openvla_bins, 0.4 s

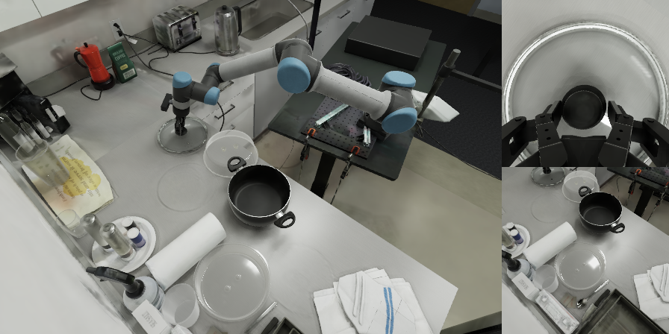R -339 -190 1405, -21 58 79, 10 -79 61, 56. Camera 1048, 0 -61 -79

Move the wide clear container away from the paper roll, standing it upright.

133 104 83 128 126 126 167
